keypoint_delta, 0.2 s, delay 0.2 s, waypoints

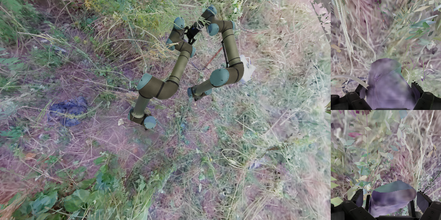R 397 906 742, -37 91 -21, 50 0 -87, 88. L 371 930 726, 36 91 21, -50 0 87, 77. Camera 1243, 24 97 10, 97 -24 0

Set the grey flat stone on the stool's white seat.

R497509497501501496496500504 L501500500520500465480500534
